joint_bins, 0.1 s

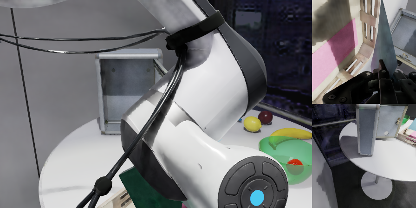R joints -62 22 29 -126 58 116 -71, 526 -110 138, 38 79 -49, -16 57 80, 2. Camera 209 -503 473, 52 77 -37, 83 -56 0

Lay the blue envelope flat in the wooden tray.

129 132 128 127 129 132 124 0
